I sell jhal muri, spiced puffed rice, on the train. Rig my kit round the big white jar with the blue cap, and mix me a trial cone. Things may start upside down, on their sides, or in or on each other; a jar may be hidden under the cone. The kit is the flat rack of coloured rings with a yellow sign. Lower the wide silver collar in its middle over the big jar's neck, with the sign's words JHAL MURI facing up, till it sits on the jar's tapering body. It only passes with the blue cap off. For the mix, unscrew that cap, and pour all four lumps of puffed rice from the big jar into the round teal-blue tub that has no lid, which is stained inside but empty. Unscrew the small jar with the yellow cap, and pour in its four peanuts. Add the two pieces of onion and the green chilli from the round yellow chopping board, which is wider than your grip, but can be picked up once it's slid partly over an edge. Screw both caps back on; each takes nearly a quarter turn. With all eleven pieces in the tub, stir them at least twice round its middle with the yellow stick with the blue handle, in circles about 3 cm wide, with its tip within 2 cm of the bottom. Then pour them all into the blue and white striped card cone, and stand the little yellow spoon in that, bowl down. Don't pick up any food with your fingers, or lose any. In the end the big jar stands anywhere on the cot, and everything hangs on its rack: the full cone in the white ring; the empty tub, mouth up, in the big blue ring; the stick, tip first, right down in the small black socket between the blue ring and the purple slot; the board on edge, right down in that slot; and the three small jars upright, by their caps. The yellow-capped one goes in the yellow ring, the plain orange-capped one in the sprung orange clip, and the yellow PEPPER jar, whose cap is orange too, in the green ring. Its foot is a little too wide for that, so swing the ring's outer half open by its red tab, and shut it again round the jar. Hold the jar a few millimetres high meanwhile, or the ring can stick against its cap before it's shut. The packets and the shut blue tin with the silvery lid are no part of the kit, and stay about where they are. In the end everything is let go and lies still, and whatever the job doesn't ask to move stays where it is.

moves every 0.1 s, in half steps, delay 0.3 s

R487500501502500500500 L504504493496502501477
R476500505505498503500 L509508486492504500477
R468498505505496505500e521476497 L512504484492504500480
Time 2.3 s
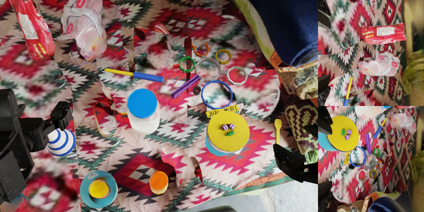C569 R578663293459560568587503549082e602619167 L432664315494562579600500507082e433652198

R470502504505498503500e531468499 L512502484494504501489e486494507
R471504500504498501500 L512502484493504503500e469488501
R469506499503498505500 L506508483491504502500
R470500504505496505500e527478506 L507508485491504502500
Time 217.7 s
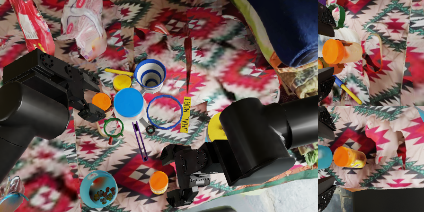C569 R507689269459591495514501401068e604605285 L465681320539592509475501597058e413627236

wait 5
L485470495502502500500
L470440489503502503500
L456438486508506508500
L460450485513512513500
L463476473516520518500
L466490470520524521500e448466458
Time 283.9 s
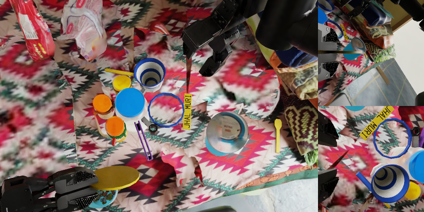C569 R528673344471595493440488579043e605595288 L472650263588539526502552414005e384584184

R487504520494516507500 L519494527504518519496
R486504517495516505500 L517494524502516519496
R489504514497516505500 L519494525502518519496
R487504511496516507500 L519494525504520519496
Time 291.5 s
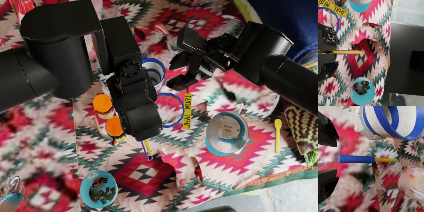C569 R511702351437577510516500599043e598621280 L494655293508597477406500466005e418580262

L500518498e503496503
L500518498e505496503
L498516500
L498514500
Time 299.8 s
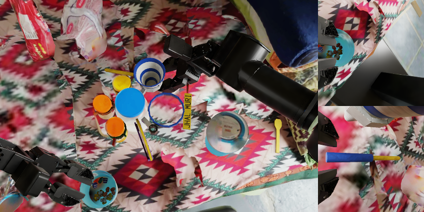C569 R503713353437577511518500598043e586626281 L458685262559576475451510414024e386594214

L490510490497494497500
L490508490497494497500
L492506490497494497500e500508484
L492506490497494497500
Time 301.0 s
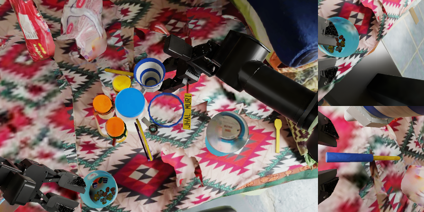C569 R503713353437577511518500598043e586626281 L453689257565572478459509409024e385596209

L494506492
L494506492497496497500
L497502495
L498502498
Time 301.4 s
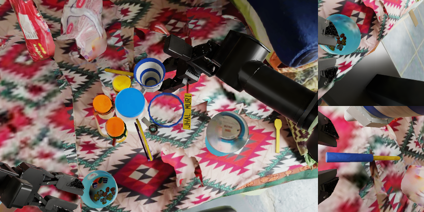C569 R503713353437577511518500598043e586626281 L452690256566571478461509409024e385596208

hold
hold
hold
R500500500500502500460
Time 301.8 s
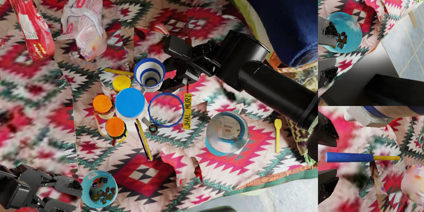C569 R503713353437577511518500598043e586626281 L451691256567571478462508408024e385596207

R500500500500502500460
R500500498500500500467
R504504499500500500483
R504504499500500500483
R504504499498500500483
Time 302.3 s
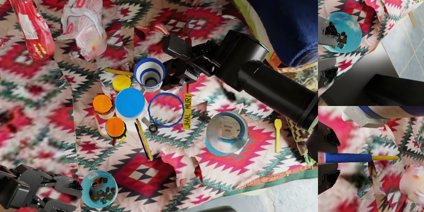C569 R503712353437577512518500598018e586626281 L452691255568570478462508408024e385596207

R504504499
R504504499
R502504498
R502504500
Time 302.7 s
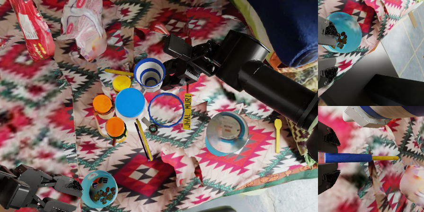C569 R503712353437577511518501598018e586626281 L452691255568570478462508408024e385596207

R502504500
R504504499
R504504499
R502504498
R502504498
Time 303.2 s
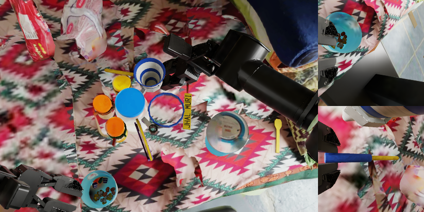C569 R503712353437577511518501598018e586626281 L452691255568570478462508408024e385596207

R504504499
R504504499
R504504499
R502504498
R502504498
R502502498
R504502499
R502504498
R502504498
R502504498
R502504498
R502502498
R502504498
R502502498
hold
R502504498
R504492501
R505480503
R505470507
R500464510
R500464508
R502464509
R501470506
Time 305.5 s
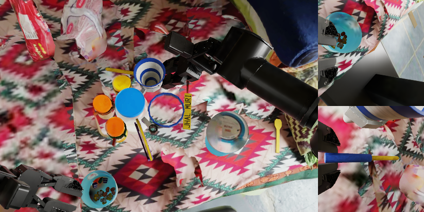C569 R504709353437577511518501598018e588624282 L452691255568570478462508408024e385596207

R500470508
R501470506
R502464509
R502464509
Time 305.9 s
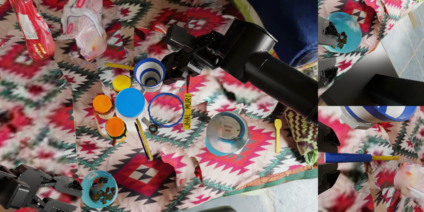C569 R504704354437577511518501598018e590622282 L452691255568570478462508408024e385596207

R502464509
R502464509
R500470508
R500472508
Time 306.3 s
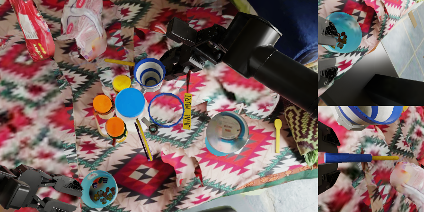C569 R505698355437577511518501598018e591620283 L452691255568570478462508408024e385596207

R503470507
R502464509
R502464509
R502464509e506496499
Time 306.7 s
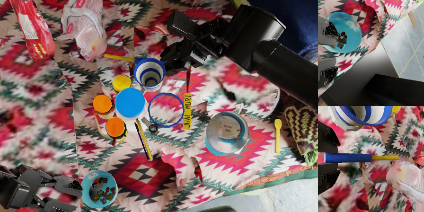C569 R505693356437577511518501598018e593618284 L452691255568570478462508408024e385596207

R502466509e506498499
R499472506
R498474502502500500490
R501468504504498501490
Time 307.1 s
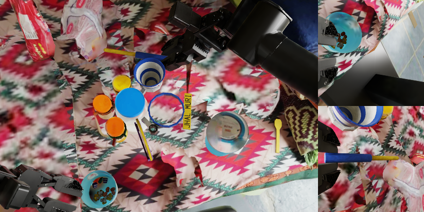C569 R506686358437577511519501598019e594616285 L452691255568570478462508408024e385596207

R499464506
R499464506504498499490
R497464505
R499468506504496501490
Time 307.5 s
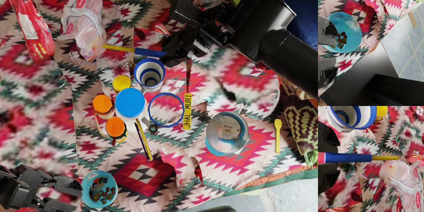C569 R506682358437577512517499598019e595615285 L452691255568570478462508408024e385596207

R497470503506494499490
R493468503509492498490
R488466497508490500490
R490468498508492500490
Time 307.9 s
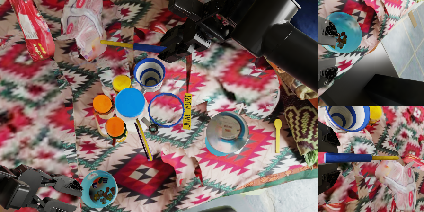C569 R506676359437577512515496599019e596612286 L452691255568570478462508408024e385596207

R492470500509492498490
R488470497511490498490
R488470497513488499490
R487472495513488499490
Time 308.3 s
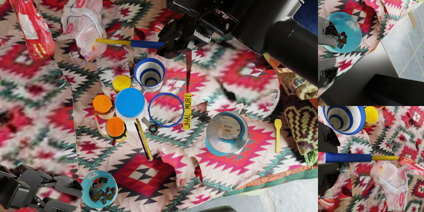C569 R504670358437577513509491599019e597610286 L452691255568570478462508408024e385596207

R485470495513488499490
R487474495511488498490
R486474497511488498490
R486472497511488498490
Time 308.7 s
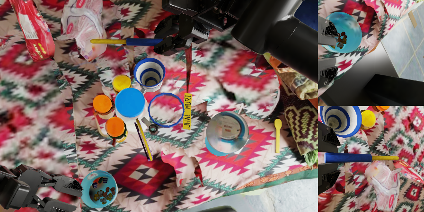C569 R501665358437576514501482598019e598608287 L452691255568570478462508408024e385596207

R487470495513488499490
R487470495513488497490
R489476495511490498490
R486472497511490498490e498502500
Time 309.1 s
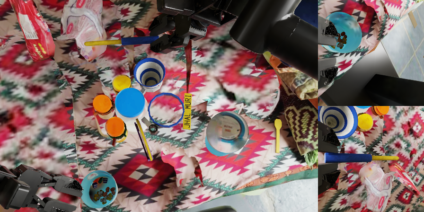C569 R499660357437576515493475597019e598607287 L452691255568570478462508408024e385596207

R489472495511488498490e498500500
R481470492512488501490
R483472494513488499490
R486474497511490498490
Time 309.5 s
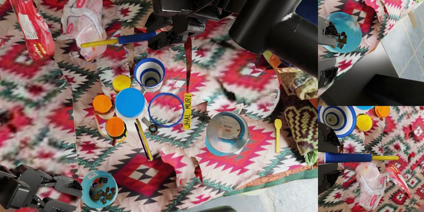C569 R497656356438576516486469594019e598606288 L452691255568570478462508408024e385596207

R487474495513488499490
R484474490515484497490
R484474490515484497490
R485476493513486499490
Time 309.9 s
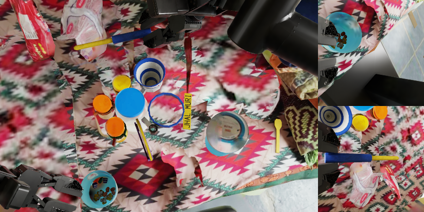C569 R494651355437575517477460589019e598604288 L452691255568570478462508408024e385596207

R486482489515484497490
R483486484519482496490
R482488481517482496490
R482492481517480496490
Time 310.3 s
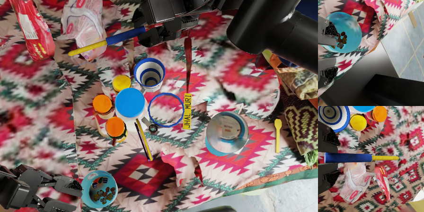C569 R491647354436575518468453582019e599603289 L452691255568570478462508408024e385596207

R482494480521480497490
R486498480517482498490
R484500478517482498490
R484498482521480497490
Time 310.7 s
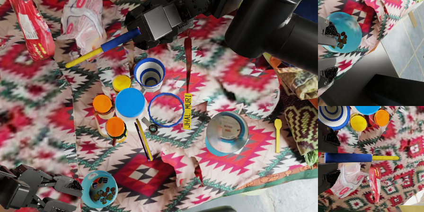C569 R487645350436574520455443568019e599602289 L452691255568570478462508408024e385596207

R484498480517482498490
R484496480517482498490
R482496480519480496490
R484498482517482498490e496506499
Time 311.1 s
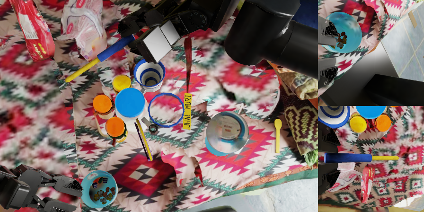C569 R484646346435573521446436554019e600602288 L452691255568570478462508408024e385596207

R484498480517482498490e498508498
R483498474517482498490
R483498474517482498490
R486500472515482497490
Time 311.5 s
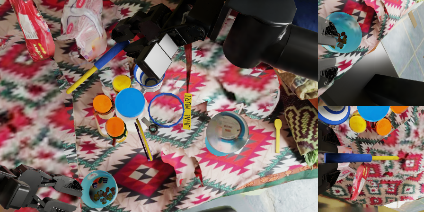C569 R481646343434572522439432540019e600602288 L452691255568570478462508408024e385596207

R490498473515482497490
R490496471517482498490
R492496480513488497490
R493496478511488498490
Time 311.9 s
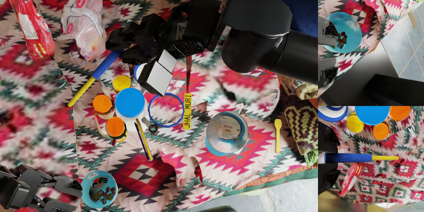C569 R478646338433571521433429524019e600602288 L452691255568570478462508408024e385596207

R492496474515486499490
R493498470515486497490
R492498472513486497490
R492496474513486497490
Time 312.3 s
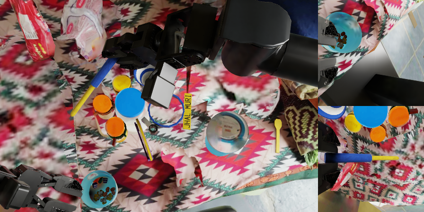C569 R476645333431569522430429508019e601601288 L452691255568570478462508408024e385596207

R494496474515486497490
R493496470515484499490
R492498472513486499490
R494498474513486497490
